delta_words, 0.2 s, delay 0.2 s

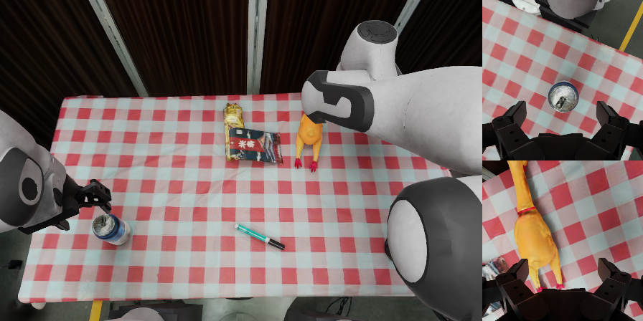R 246 770 447, 3 100 3, 92 -1 -38, 85. L -345 693 162, 10 98 -18, -92 2 -40, 85. Camera 899, -1 92 39, 100 1 0

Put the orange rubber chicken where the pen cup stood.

R left 29 down 11 away 38 tipnear 2 ccw 8 tipleft 1 open 1 L up 7 near 3 ccw 1 tipleft 1 open 1
